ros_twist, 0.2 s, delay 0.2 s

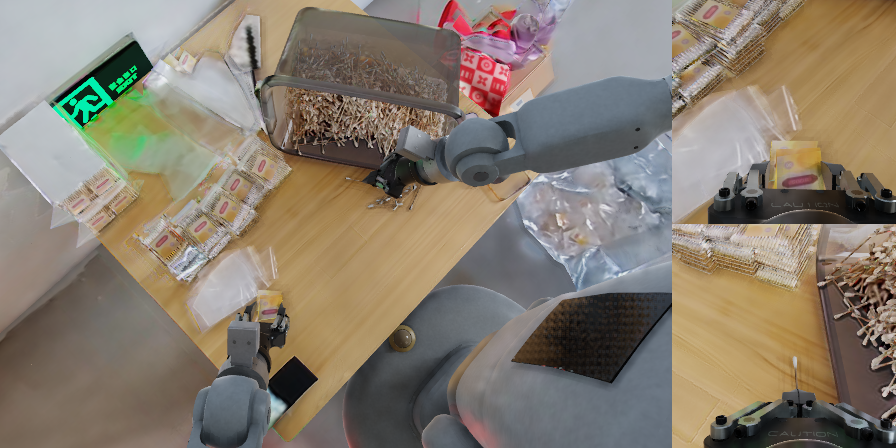R 417 -152 48, 48 26 -84, 47 -88 0, 1. L 378 156 44, 37 -43 -82, -75 -66 0, 48. Camera 220 135 994, 18 -19 -97, -71 -70 0

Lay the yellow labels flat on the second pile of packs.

right_twist: {linear: {x: -0.002, y: 0.000, z: -0.001}, angular: {x: 0.00, y: 0.00, z: 0.00}}
right_gripper: {position: 0.000}
left_twist: {linear: {x: -0.003, y: 0.000, z: 0.003}, angular: {x: 0.00, y: 0.00, z: 0.00}}
left_gripper: {position: 0.036}
